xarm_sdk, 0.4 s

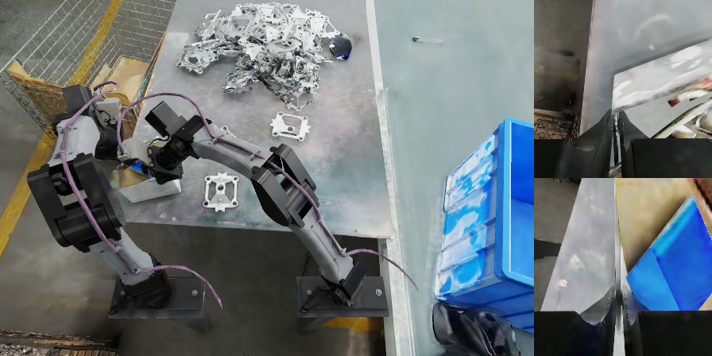R 276 250 95, -18 69 -70, 96 27 3, 4. L 351 365 98, 44 3 -90, 10 -100 2, 5. Camera -150 -18 876, 49 -2 -87, -1 -100 2
right.set_servo_cartesian([276.0, 249.9, 95.3, 177.8, -45.4, 107.3])
right.set_gripper_position(41)
left.set_servo_cartesian([350.5, 364.6, 97.5, 178.9, -26.1, 6.0])
left.set_gripper_position(53)

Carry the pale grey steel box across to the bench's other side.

right.set_servo_cartesian([279.1, 252.2, 104.1, 175.4, -46.3, 109.5])
right.set_gripper_position(0)
left.set_servo_cartesian([355.7, 366.2, 106.9, 179.5, -28.2, 5.6])
left.set_gripper_position(0)
